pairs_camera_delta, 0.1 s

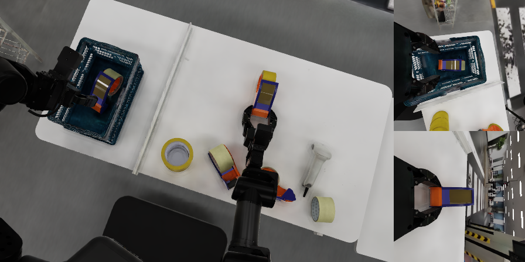R 231 -75 1316, 20 -77 60, 97 22 -3, 60. L -361 -121 1156, 15 -9 99, 86 51 -8, 71. Camera 1293, 1 -19 -98

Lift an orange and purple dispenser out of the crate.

R: position x=+0 y=+1 z=+1 rotation rx=+0.0 ry=+0.2 rz=+0.2 grip=+19 | L: position x=-1 y=+13 z=+38 rotation rx=-1.3 ry=-0.2 rz=+0.8 grip=+1
